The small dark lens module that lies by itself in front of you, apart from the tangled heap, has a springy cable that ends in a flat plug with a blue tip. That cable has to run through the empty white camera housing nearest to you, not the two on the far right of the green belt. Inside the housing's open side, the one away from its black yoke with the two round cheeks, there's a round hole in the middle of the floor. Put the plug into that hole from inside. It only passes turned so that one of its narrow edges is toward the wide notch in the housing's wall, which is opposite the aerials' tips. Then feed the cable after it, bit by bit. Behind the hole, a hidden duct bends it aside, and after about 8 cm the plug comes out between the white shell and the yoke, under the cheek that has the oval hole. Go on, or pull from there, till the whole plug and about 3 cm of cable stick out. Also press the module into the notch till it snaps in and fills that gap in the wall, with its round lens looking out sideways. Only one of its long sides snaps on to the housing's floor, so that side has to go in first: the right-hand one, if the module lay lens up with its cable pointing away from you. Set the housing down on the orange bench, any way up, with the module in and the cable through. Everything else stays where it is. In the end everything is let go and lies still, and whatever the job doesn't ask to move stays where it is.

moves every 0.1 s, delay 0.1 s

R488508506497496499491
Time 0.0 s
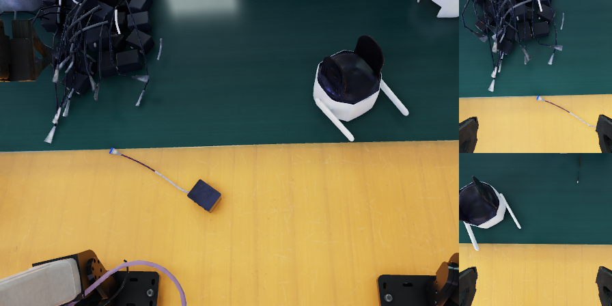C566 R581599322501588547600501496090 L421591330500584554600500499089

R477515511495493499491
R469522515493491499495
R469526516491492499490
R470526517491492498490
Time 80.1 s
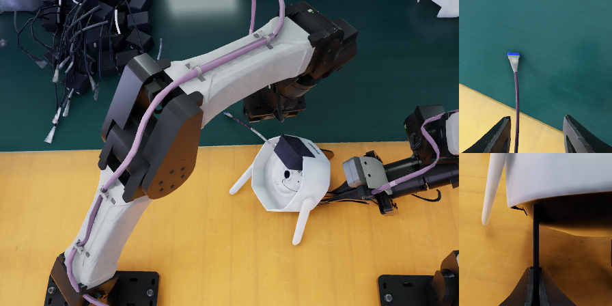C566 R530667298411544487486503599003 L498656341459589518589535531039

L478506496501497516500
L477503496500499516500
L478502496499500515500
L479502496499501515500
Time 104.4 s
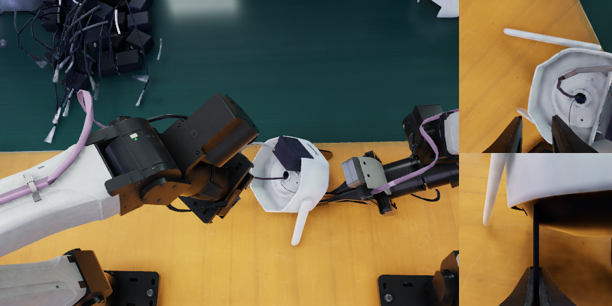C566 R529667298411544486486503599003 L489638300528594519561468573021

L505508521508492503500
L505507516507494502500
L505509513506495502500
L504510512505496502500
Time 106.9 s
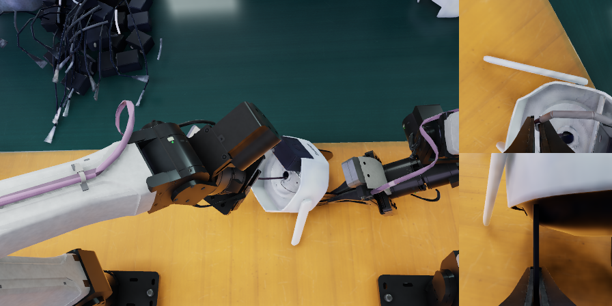C566 R529667298411544486486503599003 L491644307521593530556464575003

hold
L501499503502505494498
L502498506504509488498
L503497508507513484498
L505494510508515481498
L509493510509517480498
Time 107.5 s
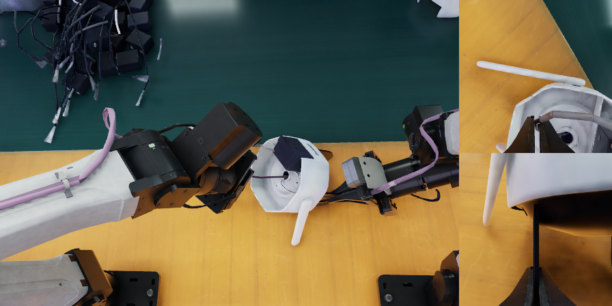C566 R529667298411544486486503599003 L490644308534589531557454568003

L510492511510518479498
L512490510511519479498
L513488510511519478498
L513487507509515483498
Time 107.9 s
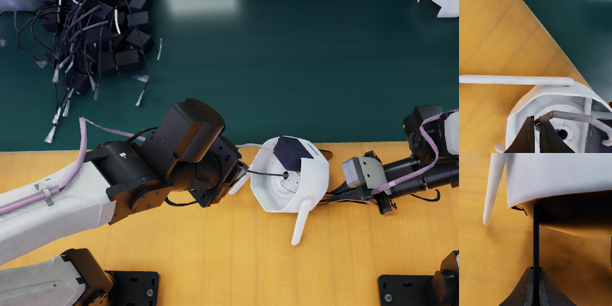C566 R529667298411544486486503599003 L490646311553579531556440558003

L513486507510515482498
L512485508511516481498
L510488507509513484498
L510488504508510488498
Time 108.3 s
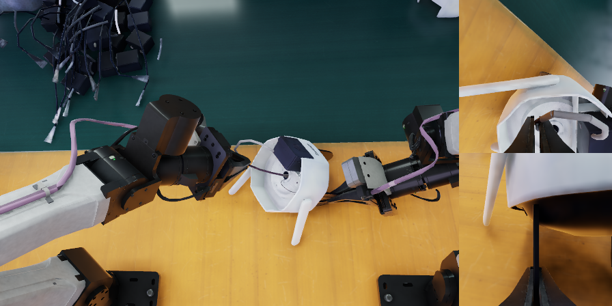C566 R529667298411544486486503599003 L490644313567569529552429548003

L510489502506507492498
L507492501504505495498
L505495502503503496498
L504496502503503497498
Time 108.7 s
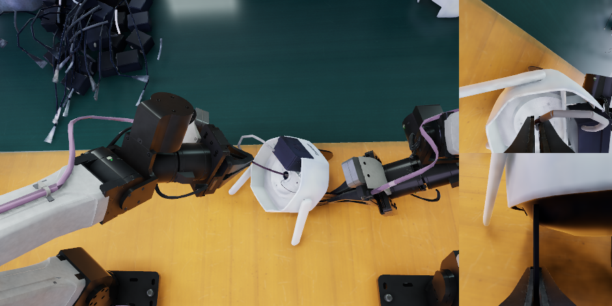C566 R529667298411544486486503599003 L492643313571564528551425543003

L503497502502502498498
L501498501
hold
hold
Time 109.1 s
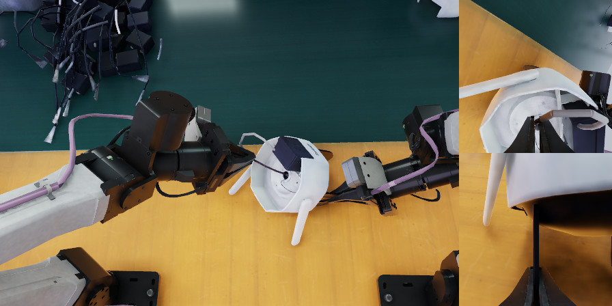C566 R529667298411544486486503599003 L493642314573563528550424541003

hold
hold
L503501499505503496498
L505501499511505493498
L507502498515508490498
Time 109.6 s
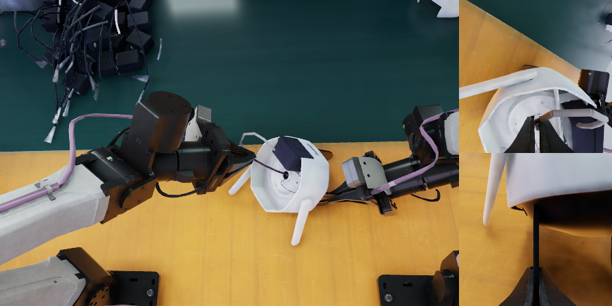C566 R529667298411544486486503599003 L493643313575560528549421537003

L509499500518509488498
L512493502520510486498
L513490503522510485498
L511487503517508488498
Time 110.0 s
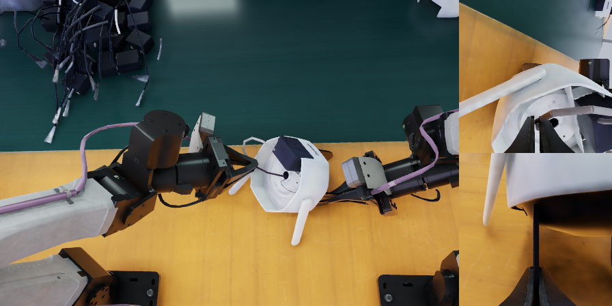C566 R529667298411544486486503599003 L494646312582549529544413522003

L509485503513505491498
L507483503509503494498
L504489502506502496498
L503494500503501498498
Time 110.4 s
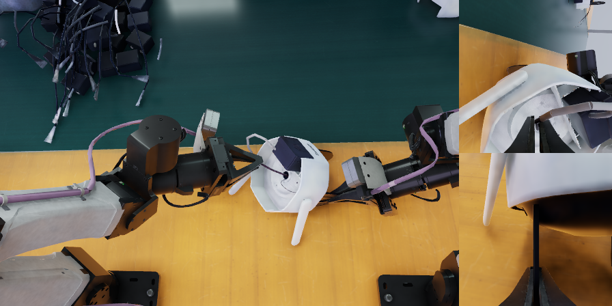C566 R529667298411544486486503599003 L496644312586542530540409512003

L502495499502501498498
L501497499
L501498499
hold
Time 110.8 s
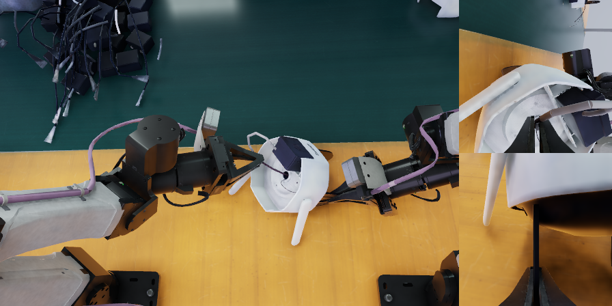C566 R529667298411544486486503599003 L496643312586540531539408510003

hold
hold
L503500497
L507501495
L509501493
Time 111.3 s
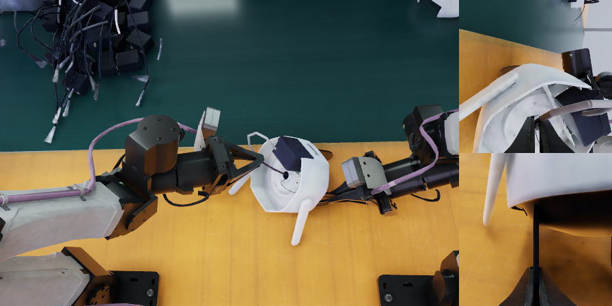C566 R529667298411544486486503599003 L497642312587539530538408509003

L511503493
L511506492
L512509492497499502498
L511510493497499502498
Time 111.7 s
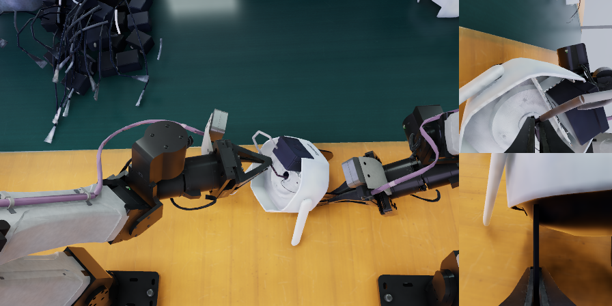C566 R529667298411544486486503599003 L500641310587538531538408507003

L510510494497498502498
L510508495497498501498
L510507496497498501498
L510506497497499501498
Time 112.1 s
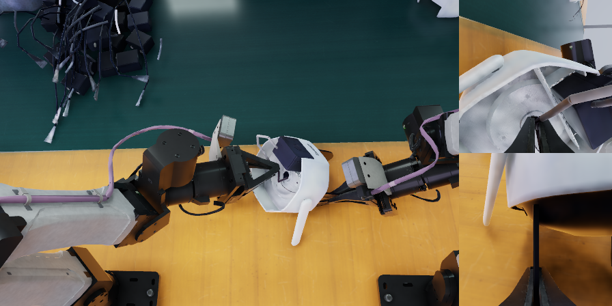C566 R529667298411544486486503599003 L503643308587539531539408507003

L510506497
L509505498
L507503500
L506501502
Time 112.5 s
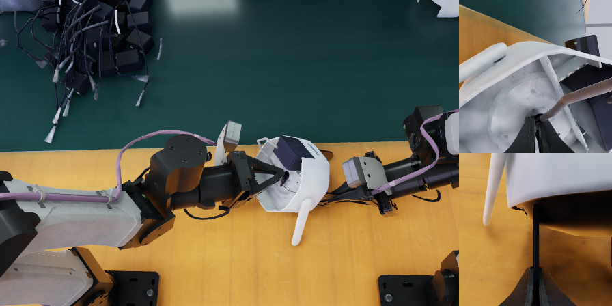C566 R530667297411544486486503599003 L505645306587540530539408508003

L505500503
L505500502
L505500502
L504500503
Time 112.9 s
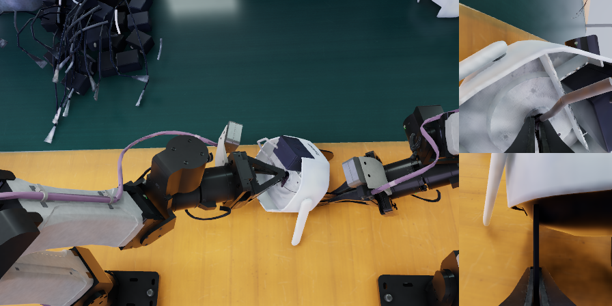C566 R530667297411544486486503599003 L505645306587540530539409509003

L503500503
L501500502
hold
hold
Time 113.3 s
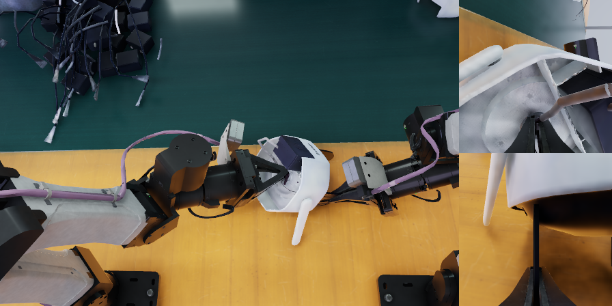C566 R530667297411544486486503599003 L506645307586540531539408510003

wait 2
L494498502
L488496504
L483494507
L481492507
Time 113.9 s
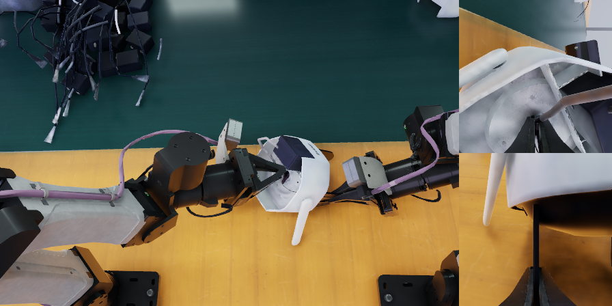C566 R530667297411544486486503599003 L504644309586540532539409511003

L482494502495501503498
L484496499489500506498
L489497496490501505498
L490500497488500506498
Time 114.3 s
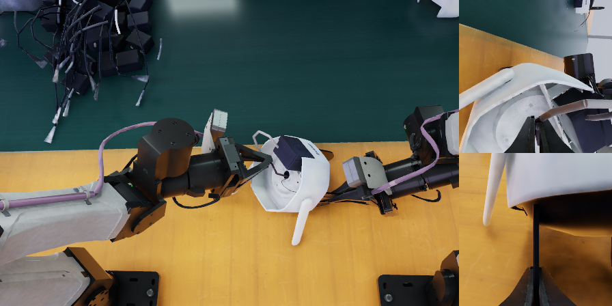C566 R530667297411544486486503599003 L500641312584544533541410516003

L488505496485498507498
L487504497484497507498
L487501498485497507498
L486502499484496507498
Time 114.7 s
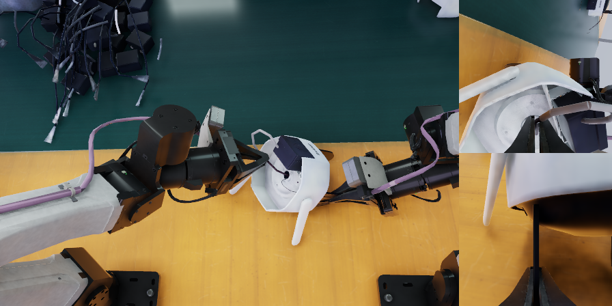C566 R530667297411544486486503599003 L498642313580553529546416528003

L485501500484496507498
L487501499488496505498
L489502497492498503498
L492502496495499502498
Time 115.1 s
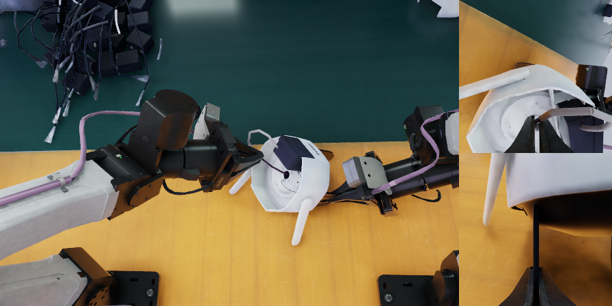C566 R530667298411544486486503599003 L496642314576560525550422538002

L494499498496499500498
L495497500
L495496501
L497496501
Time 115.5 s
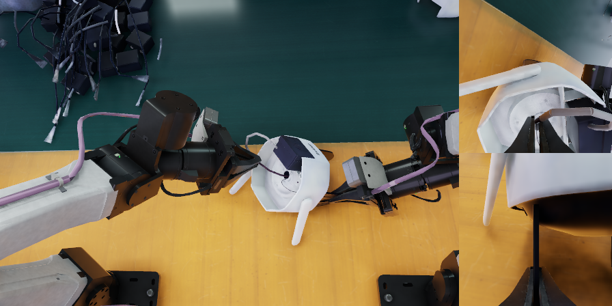C566 R530667298411544486486503599003 L495643313575562523550424541002

L498497500
hold
hold
hold
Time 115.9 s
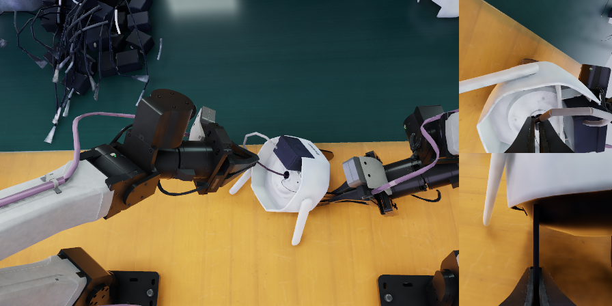C566 R530667298411544486486503599003 L494642313576561523549423541002

hold
L502501500498499502498
L504502499496498503498
L506503498494497504498
L507506498493497505498
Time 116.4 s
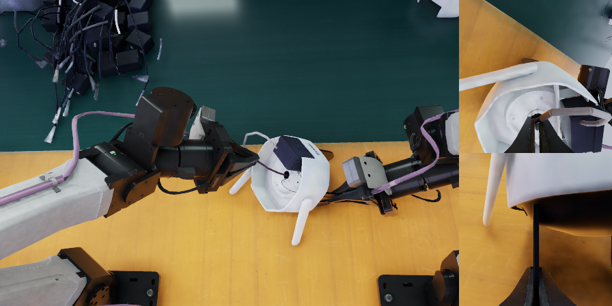C566 R530667298411544486486503599003 L495641313575562523549424544002

L507509496492497506498
L506511496492496507498
L504511497494497506498
L502510498496498505498
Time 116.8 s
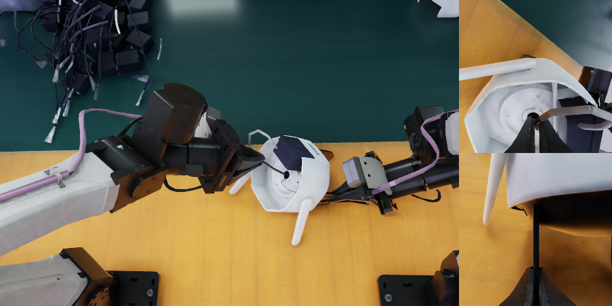C566 R530667298411544486486503599003 L497642313573565521550429550002

L500509499497499504498
L501508498498499503498
L501507499
L501507499
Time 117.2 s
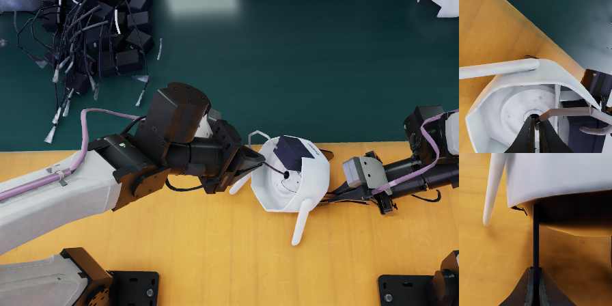C566 R530667298411544486486503599003 L497643313572567520550431552002

L501506499
L501504499
hold
hold
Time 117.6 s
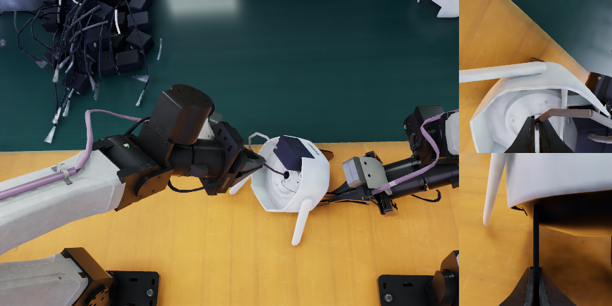C566 R530667298411544486486503599003 L497644313570568520551432552002

hold
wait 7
L502499499498500501498
L503500498495499502498
L503500498493498503498
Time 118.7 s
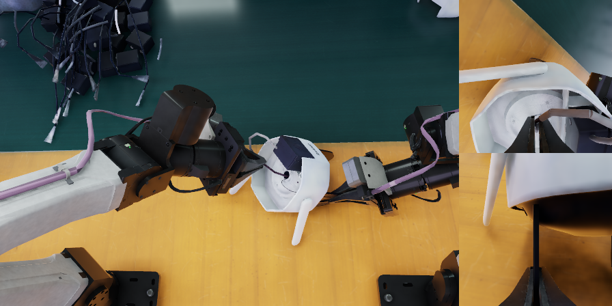C566 R530667298411544486486503599003 L498644313570569519551433553002

L502502496491497505498
L500504496493498504498
L498505496495498504498
L495506496496499503499
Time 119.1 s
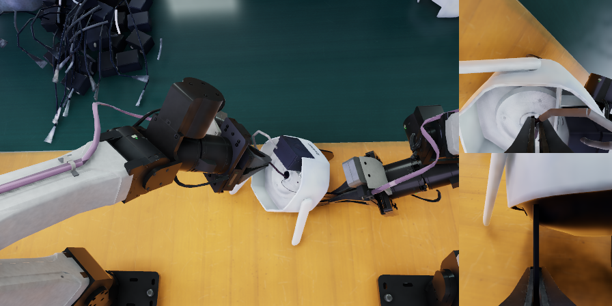C566 R530667298411544486486503599003 L499643313569571517551436557002

L495505497497499503498
L496504497498499503499
L496504498498499502499
L497503499
